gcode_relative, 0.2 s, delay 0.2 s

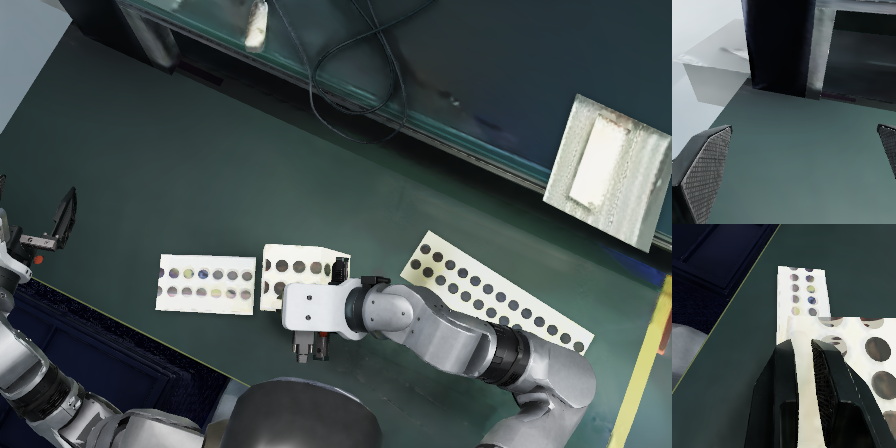R 176 74 151, -7 80 -60, 98 18 13, 9. L 238 392 182, 96 5 -26, 6 -100 1, 82. Camera 101 -6 959, 22 5 -97, 24 -97 0

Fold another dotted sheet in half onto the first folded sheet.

T1 G91 G1 X-1.5 Y7.0 Z-5.2 A0.0 B0.0 C0.0 S0.0
